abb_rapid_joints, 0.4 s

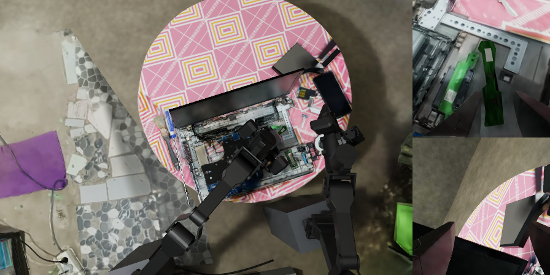R joints -18 55 34 3 -1 57, 331 -416 219, 91 -29 -31, -41 -43 -80, 54. L joints -60 148 130 -30 7 6, 313 -263 45, 23 -62 -75, -93 -36 2, 23. Camera 227 -12 1511, 11 -3 -99, -31 -95 0
T_ROB_R: MoveAbsJ [-18.4,54.8,33.8,3.2,-0.8,57.3], vmax, fine, tool0;
T_ROB_R: g_MoveTo 53.6;
T_ROB_L: MoveAbsJ [-59.7,148.3,129.8,-30.5,6.9,6.4], vmax, fine, tool0;
T_ROB_L: g_MoveTo 23.3;

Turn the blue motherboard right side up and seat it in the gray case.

T_ROB_R: g_MoveTo 54.3;
T_ROB_L: MoveAbsJ [-58.0,140.5,123.8,-38.1,0.6,-5.4], vmax, fine, tool0;
T_ROB_L: g_MoveTo 32.6;
